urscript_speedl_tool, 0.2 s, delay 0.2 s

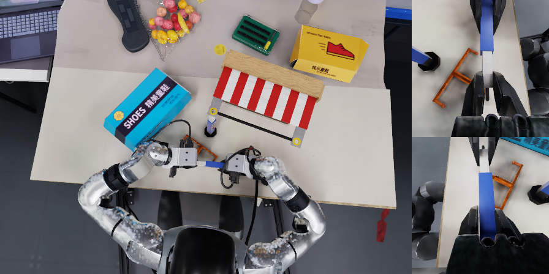R 55 864 77, -77 64 8, 11 1 99, 18. L -29 854 86, 67 74 -8, -11 -1 -99, 12. Camera 919, 1 98 19, 100 -1 0

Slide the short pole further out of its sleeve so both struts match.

speedl(in_tool([0.000, 0.000, 0.000, 0.00, 0.00, 0.00]), a=5) # right
rq_move(239) # right
speedl(in_tool([-0.019, 0.000, -0.018, 0.00, 0.00, 0.00]), a=5) # left
rq_move(255) # left
